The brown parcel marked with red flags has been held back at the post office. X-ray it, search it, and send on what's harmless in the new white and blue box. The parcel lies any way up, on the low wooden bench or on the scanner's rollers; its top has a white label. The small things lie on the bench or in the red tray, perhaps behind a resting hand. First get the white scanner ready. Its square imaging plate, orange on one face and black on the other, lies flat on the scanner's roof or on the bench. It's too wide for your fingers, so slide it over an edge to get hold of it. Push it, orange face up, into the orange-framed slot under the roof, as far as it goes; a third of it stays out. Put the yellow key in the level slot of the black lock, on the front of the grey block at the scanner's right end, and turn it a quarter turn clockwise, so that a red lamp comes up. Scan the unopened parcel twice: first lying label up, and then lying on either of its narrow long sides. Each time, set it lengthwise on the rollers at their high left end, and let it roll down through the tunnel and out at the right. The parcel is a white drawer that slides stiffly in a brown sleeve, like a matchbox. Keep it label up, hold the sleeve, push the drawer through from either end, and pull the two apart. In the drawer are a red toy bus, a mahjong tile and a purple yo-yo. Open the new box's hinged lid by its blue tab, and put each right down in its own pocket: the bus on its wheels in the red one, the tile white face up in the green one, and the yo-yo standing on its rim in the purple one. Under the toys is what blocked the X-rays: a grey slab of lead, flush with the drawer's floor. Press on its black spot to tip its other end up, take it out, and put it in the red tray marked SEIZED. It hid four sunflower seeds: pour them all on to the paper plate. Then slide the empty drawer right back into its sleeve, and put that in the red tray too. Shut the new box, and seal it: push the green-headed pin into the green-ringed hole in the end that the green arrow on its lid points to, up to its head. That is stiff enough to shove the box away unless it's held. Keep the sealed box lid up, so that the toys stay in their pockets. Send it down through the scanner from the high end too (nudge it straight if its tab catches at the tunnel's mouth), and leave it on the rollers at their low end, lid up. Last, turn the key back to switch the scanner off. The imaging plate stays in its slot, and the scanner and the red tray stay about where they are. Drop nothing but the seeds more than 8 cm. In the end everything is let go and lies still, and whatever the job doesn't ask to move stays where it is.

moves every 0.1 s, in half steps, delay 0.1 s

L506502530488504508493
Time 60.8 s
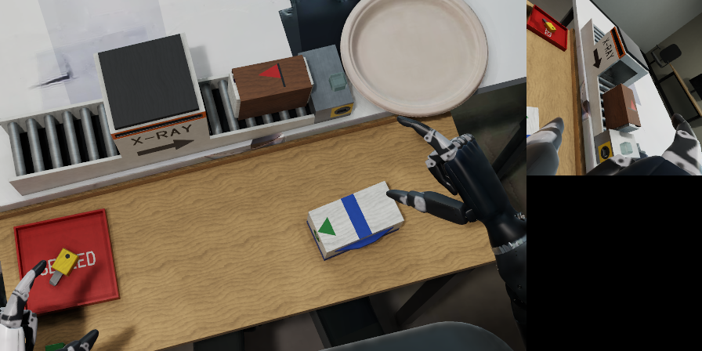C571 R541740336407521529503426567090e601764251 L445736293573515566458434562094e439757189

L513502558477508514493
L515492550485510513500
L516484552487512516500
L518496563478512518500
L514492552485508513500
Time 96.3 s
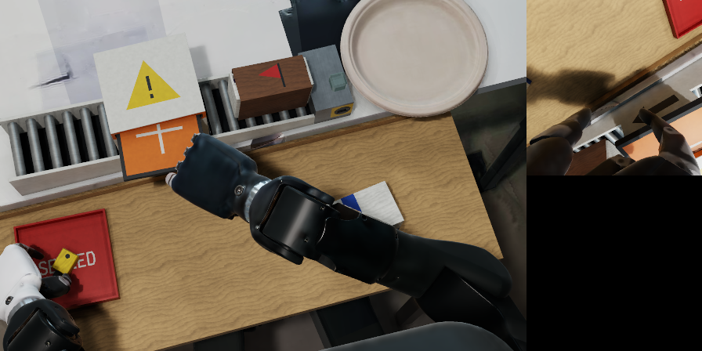C571 R481751330488597521406482529043e558737296 L427787313535586538422504563040e463766236

R498496502
R501496504
hold
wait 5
R499500506
R498500512
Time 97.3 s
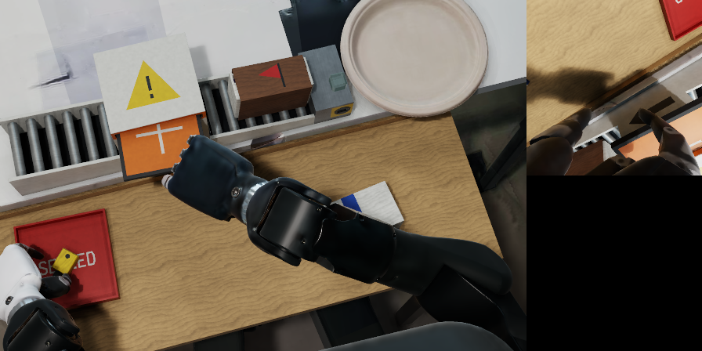C571 R480751330488597522406482528043e558736297 L427787313535586538422504563040e463766236

R497500514
R497500514
R495500513
R495500513
R495498513
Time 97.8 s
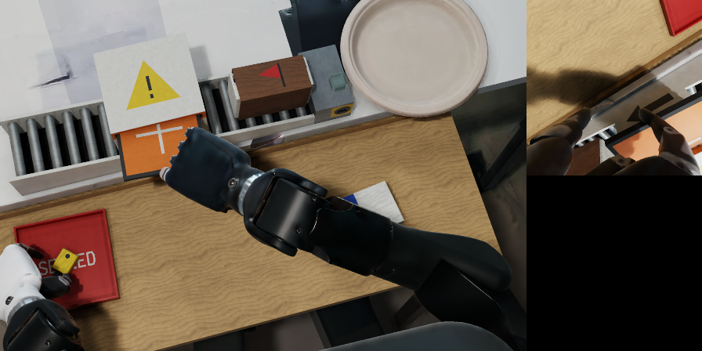C571 R479752332488597522406482528043e558735298 L427787313535586538422504563040e463766236

R495498513
R495498513
R495498513
R495496513e498484510
R495496513e500484510
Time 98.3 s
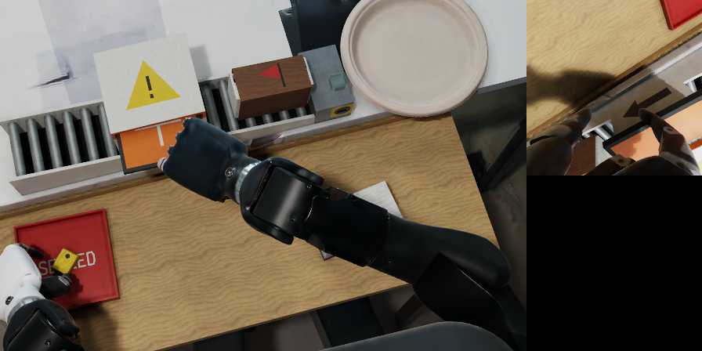C571 R478751336488597521406482528043e557733299 L427787313535586538422504563040e463766236

R497496518
R497498518
R497500514
R496498511
R496498511
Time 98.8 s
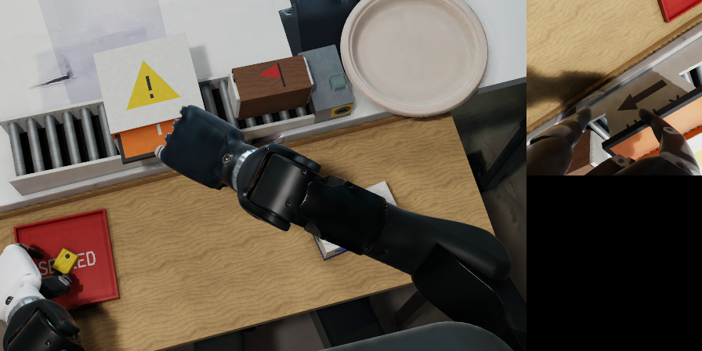C571 R477751340488597522406482529043e556731300 L427787313535586538422504563040e463766236

R496498509
R497500506
R500500500
hold
hold
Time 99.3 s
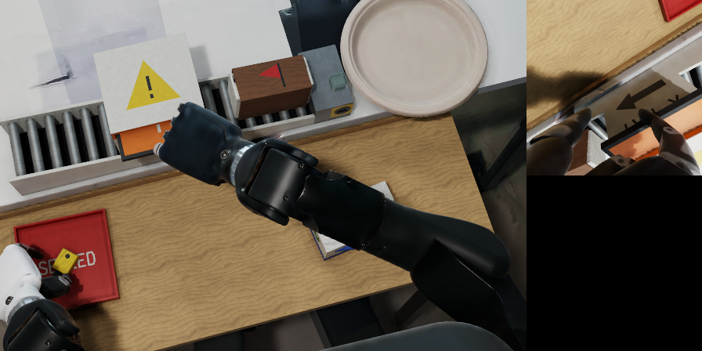C571 R477751340488597521406483528042e557730301 L427787313535586538422504563040e463766236

hold
R512504478504498501500 L505514507
R528506452506494499500 L512528512
R535522454515484499500 L515534515e544500515
R538536471522476500500 L516532513e551498520
R543540480525474499500 L514518511
R548542485525476497500 L507506507
